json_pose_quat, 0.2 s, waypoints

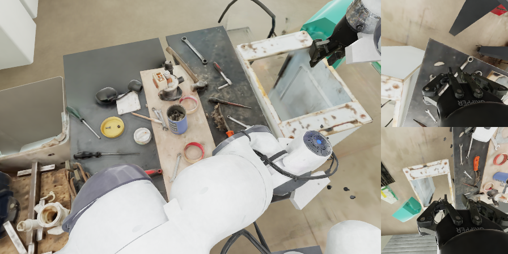R 541 -423 335, 17 -1 -99, 0 100 -1, 49. L 285 -294 16, -2 2 -100, -50 87 3, 23. Camera 117 8 843, 46 -6 -89, -12 -99 0
{"right": {"position": [0.541, -0.423, 0.335], "rotation": [0.086, 0.002, 0.996, -0.004], "gripper": 0.049}, "left": {"position": [0.285, -0.294, 0.016], "rotation": [0.007, 0.257, -0.966, -0.013], "gripper": 0.023}}

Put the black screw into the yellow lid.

{"right": {"rotation": [0.086, 0.002, 0.996, -0.003], "gripper": 0.048}, "left": {"position": [0.290, -0.305, 0.000], "rotation": [0.003, 0.249, -0.969, 0.000]}}
